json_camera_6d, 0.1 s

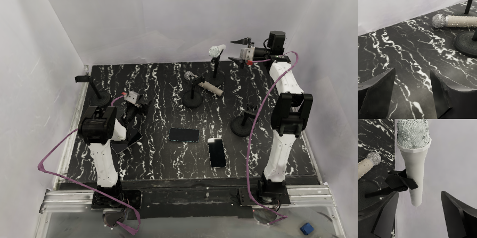R 238 -307 975, -93 -21 31, 6 -90 -43, 66. L -166 -101 1074, 51 -77 38, 86 46 -23, 52. Camera 962, -2 -51 -86
{"right": {"position": [0.238, -0.307, 0.975], "rotation": [-0.372, 0.380, -0.847, 0.058, -0.901, -0.430], "gripper": 0.066}, "left": {"position": [-0.166, -0.101, 1.074], "rotation": [-0.002, -0.441, -0.897, 0.859, 0.458, -0.227], "gripper": 0.052}}

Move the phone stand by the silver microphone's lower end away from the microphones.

{"right": {"position": [0.238, -0.307, 0.975], "rotation": [-0.370, 0.380, -0.847, 0.058, -0.901, -0.430], "gripper": 0.066}, "left": {"position": [-0.127, -0.084, 1.096], "rotation": [-0.021, -0.531, -0.847, 0.834, 0.458, -0.308], "gripper": 0.052}}
